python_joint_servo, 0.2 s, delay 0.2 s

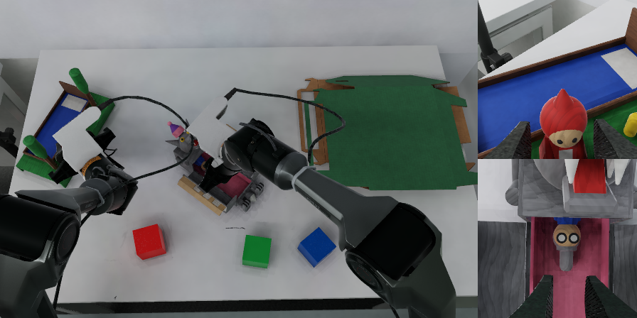R joints 43 120 -91 4 45 -13, 348 50 62, 23 30 -93, 80 -60 0, 22. L joints -17 111 -44 -74 -54 26, 407 361 59, 63 65 -43, 72 -70 1, 40. Camera 4 -3 850, 42 1 -91, 0 -100 -1
right.servo_j([0.757, 2.103, -1.597, 0.069, 0.781, -0.220])
right.gripper.move(0.022)
left.servo_j([-0.294, 1.942, -0.765, -1.286, -0.935, 0.449])
left.gripper.move(0.040)

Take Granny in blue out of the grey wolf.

right.servo_j([0.754, 2.081, -1.436, 0.123, 0.529, -0.267])
